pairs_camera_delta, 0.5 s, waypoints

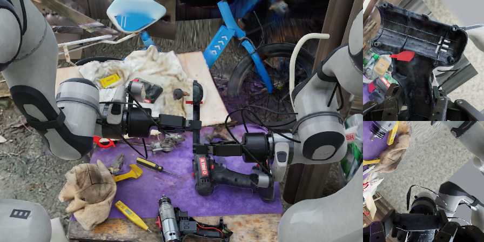R 40 69 981, -100 2 -1, 1 0 -100, 70. L 38 14 980, 100 7 1, 2 -16 -99, 48. Camera 913, 0 -74 -68

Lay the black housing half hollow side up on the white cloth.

R: position x=-1 y=+0 z=-3 rotation rx=+0.1 ry=-0.6 rz=+0.5 grip=+18 | L: position x=-2 y=+0 z=-1 rotation rx=+0.0 ry=-0.1 rz=+0.1 grip=-40
